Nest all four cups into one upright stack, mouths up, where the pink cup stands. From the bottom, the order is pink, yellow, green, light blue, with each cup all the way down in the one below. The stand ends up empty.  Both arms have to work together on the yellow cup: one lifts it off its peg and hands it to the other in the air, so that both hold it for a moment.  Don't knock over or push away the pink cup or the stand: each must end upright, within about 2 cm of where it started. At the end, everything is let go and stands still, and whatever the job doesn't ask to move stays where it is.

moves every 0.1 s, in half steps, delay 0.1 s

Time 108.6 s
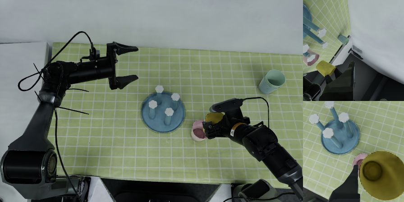C568 R553688308478586547594505535075 L488657347588528538502417556090

hold
hold
hold
hold
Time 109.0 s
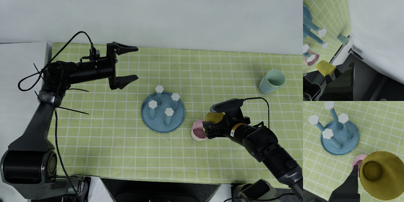C568 R553688308478585548594505535075 L488657347588528538502417556090

hold
R476506503
R452512504497500501490
R461542506
R478566507
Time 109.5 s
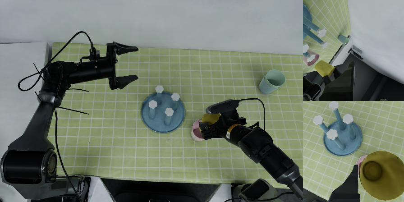C568 R548690308477585547593505536075 L488657347588528538502417556090

R495578506
R498562504
R498552504
R498546504
